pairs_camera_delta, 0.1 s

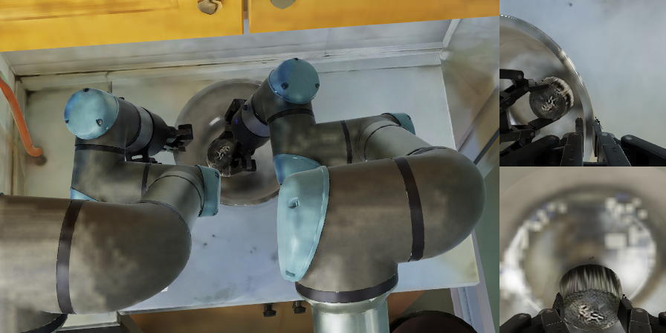R -43 -26 1536, -37 35 86, 11 94 -33, 57. L -134 -39 1478, 32 13 94, -94 18 30, 12. Camera 1465, 0 -34 -94

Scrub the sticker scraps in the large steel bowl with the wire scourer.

R: position x=+44 y=-3 z=+2 rotation rx=-0.2 ry=+0.1 rz=+0.0 grip=-40 | L: position x=+0 y=+0 z=+0 rotation rx=-0.1 ry=+0.0 rz=+0.0 grip=-11
